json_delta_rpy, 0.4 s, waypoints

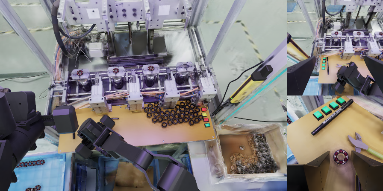R 388 227 24, 42 51 -75, 77 -64 -1, 36. L 355 252 388, 75 0 -66, 1 -100 1, 86. Camera 149 22 832, 45 -5 -89, -9 -100 1

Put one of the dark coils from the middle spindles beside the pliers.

{"right": {"position": {"x": -20.6, "y": -34.4, "z": 155.3}, "rotation": {"roll": 0.0, "pitch": -0.1, "yaw": -0.4}, "grip": 0.42}, "left": {"rotation": {"roll": 0.0, "pitch": -0.1, "yaw": -0.1}}}
